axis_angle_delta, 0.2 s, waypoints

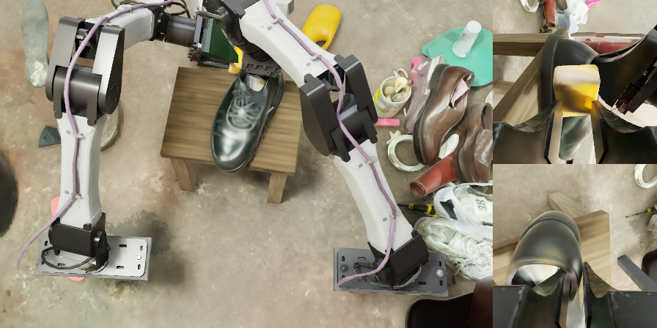R 379 -48 330, 20 -38 -90, -27 -91 32, 14. L 409 40 340, -4 -96 -28, -14 -27 95, 30. Camera -115 -15 1292, 30 2 -95, 5 -100 0

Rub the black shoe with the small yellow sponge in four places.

right position: -0.2 0.3 -0.2; rotation: 0.59 0.44 0.68 1.3; gripper: 0.0
left position: 1.4 -1.8 -0.8; rotation: -0.05 0.80 -0.59 7.8; gripper: 1.8
